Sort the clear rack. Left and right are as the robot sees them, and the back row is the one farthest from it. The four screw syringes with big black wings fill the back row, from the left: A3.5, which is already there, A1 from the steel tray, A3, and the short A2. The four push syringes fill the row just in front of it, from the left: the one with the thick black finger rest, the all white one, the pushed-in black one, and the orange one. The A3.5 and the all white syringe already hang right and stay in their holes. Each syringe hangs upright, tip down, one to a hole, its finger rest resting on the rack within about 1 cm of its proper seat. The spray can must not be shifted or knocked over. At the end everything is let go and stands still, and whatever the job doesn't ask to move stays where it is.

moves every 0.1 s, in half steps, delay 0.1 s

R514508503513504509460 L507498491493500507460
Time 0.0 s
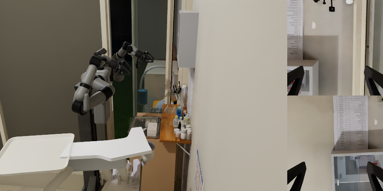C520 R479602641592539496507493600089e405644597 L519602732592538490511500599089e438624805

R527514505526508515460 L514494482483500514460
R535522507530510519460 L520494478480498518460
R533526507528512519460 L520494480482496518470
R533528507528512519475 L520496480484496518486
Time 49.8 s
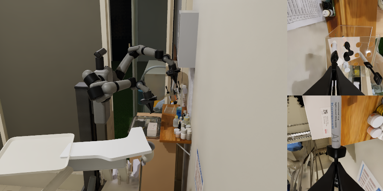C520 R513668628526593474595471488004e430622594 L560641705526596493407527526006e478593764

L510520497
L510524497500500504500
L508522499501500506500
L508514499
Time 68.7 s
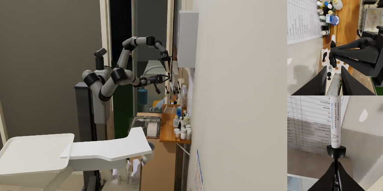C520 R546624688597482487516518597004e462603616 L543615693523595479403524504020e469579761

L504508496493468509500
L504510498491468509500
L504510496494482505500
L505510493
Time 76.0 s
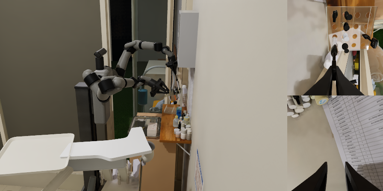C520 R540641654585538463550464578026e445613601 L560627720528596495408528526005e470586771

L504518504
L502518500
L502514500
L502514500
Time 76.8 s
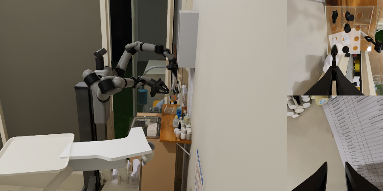C520 R540641654585538463550464578026e445613601 L562633721527596494407528526005e472588771

Le504510504
hold
L500496502
L500494502
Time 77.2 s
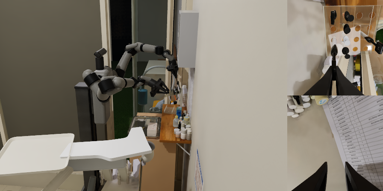C520 R540641654585538463550464578026e445613601 L562635720527596495408527527005e472589771

L500494502
L500496500
hold
hold
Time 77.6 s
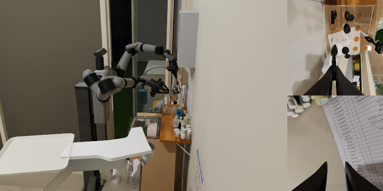C520 R540641654585538463550464578026e445613601 L562634720527596495407527526005e472590771

hold
hold
L508514499500500502500
L514532497501500506500
L510530495
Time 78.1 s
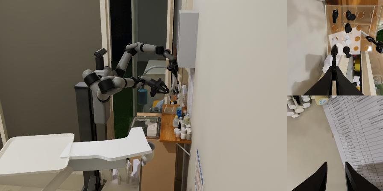C520 R540641654585538463550464578026e445613601 L563634721527596495407527525005e473590771

L505534493
L508532497500502504500
L510536497501502506500
L508532497
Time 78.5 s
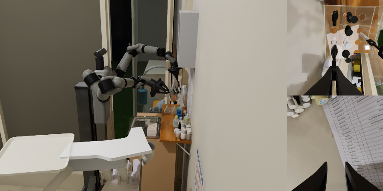C520 R540641654585538463550464578026e445613601 L564639720524597495407525526005e475592770

L504526496500502504500e512522499
L504524496e512522501
L502520498
L502518498500500504500
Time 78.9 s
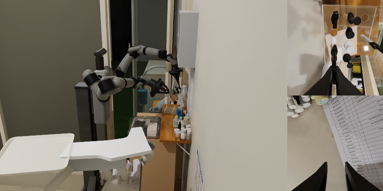C520 R540641654585538463550464578026e445613601 L566643720522597495406523526005e477595769

L504518496
L502520496
L500516496500502502517
L500510498500502502517
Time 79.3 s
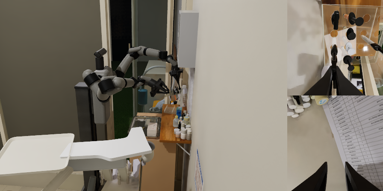C520 R540641654585538463550464578026e445613601 L566645720521598495406522526007e478596769

L500508498500502502511
L500506496
L500508496
L500508496
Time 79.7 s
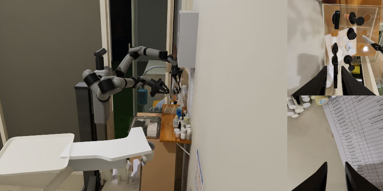C520 R540641654585538463550464578026e445613601 L566645720521598495406522526021e478596769

L500506498
L500504500
hold
hold
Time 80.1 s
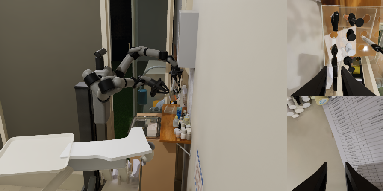C520 R540641654585538463550464578026e445613601 L566646720521598495406521527021e478596768

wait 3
L496484500
L492468499
L474450503
L462436506497498494500
L445466514497498492500
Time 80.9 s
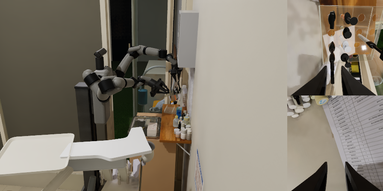C520 R540641654585538463550464578026e445613601 L564641720520598495406521527021e476595770

L435500517497500490500
L457510512497500492500
L459508514497498492500
L455504513499498490500
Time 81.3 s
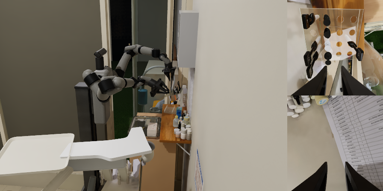C520 R540641654585538463550464578026e445613601 L553642723524597494407524526021e469595779

L455508511499500492500
L471504511497498490500
L473504507497500492500
L475506507
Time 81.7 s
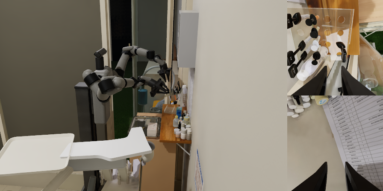C520 R540641654585538463550464578026e445613601 L545645725527596493408528526021e464597786

L481504506499498494500
L484502504499498494500
L490500501
L498502502
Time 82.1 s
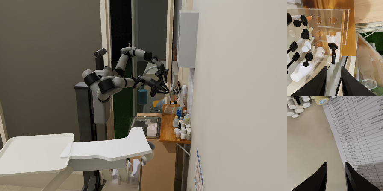C520 R540641654585538463550464578026e445613601 L541647725529596493408530525021e462600789

L502506500
L502510500
L502514500
L502510500
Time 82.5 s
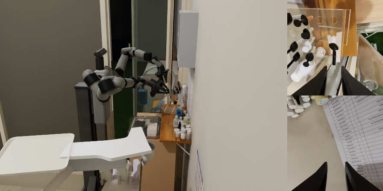C520 R540641654585538463550464578026e445613601 L542648725530595492408531525021e462600789

hold
hold
hold
hold
hold
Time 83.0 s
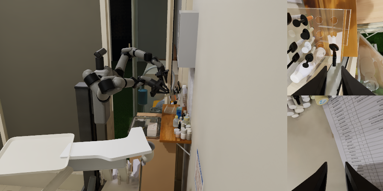C520 R540641654585538463550464578026e445613601 L542648725530595492408531525021e462601789

hold
hold
hold
L504510498500502498500
L506518497
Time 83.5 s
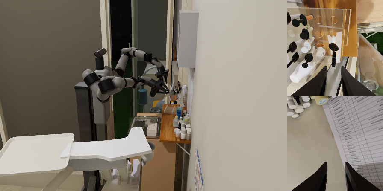C520 R540641654585538463550464578026e445613601 L542649725531595492409532525021e462601789

L506524497500504500500
L506518497
L504514496
L504514498
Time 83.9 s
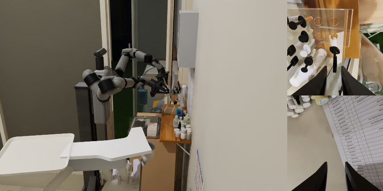C520 R540641654585538463550464578026e445613601 L543652725532594492409533526021e463602789

L506514499
L506516499
L504512500
L502506500500502502495
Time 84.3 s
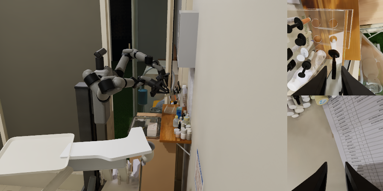C520 R540641654585538463550464578026e445613601 L544655724532595492409533527021e464603789

L502500500500502502495
L502498500498502500492
L504496502498500500494
L502498502498500500495
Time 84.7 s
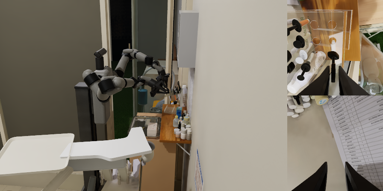C520 R540641654585538463550464578026e445613601 L544656724531595492410532528011e464603789

L502498502500500500495
L500500500500500500495
L500500502500500500495
L500500502
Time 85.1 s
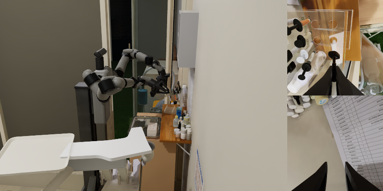C520 R540641654585538463550464578026e445613601 L544655724531595492410532528005e464603789

hold
L500500500500500500506
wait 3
L500490500
L498478500
L496472500
L498466498
L494460499
L488456501
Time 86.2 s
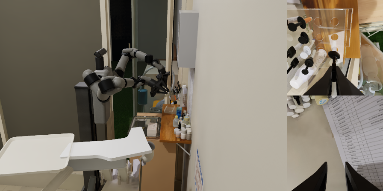C520 R540641654585538463550464578026e445613601 L543652725531595493409531528005e463601789

L478424504
L468396503
L485398491
L506420483
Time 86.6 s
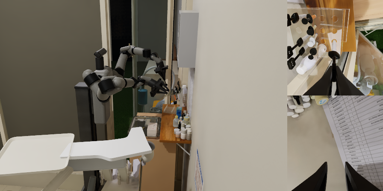C520 R540641654585538463550464578026e445613601 L540637726531595493409531527005e460597789

L531450471500500502500
L544472457503502506500
L531486469
L527492469
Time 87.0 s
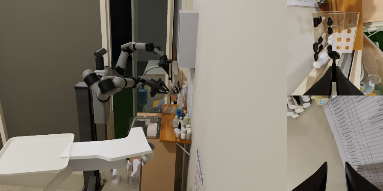C520 R540641654585538463550464578026e445613601 L547626721531595492409532527005e463591782

L533492468501500506500
L533490470
L523504472
L522512478
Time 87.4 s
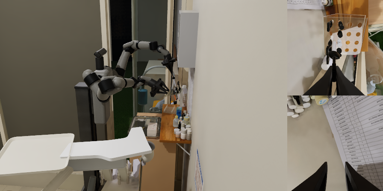C520 R540641654585538463550464578026e445613601 L553624716530595493409530527005e468588775

L518516482
L515512484500502504500
L513508485
L507506489
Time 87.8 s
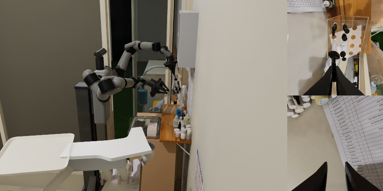C520 R540641654585538463550464578026e445613601 L557625714528596493408529527005e471588771

L503512492
L503516494
L503518494
L501514494
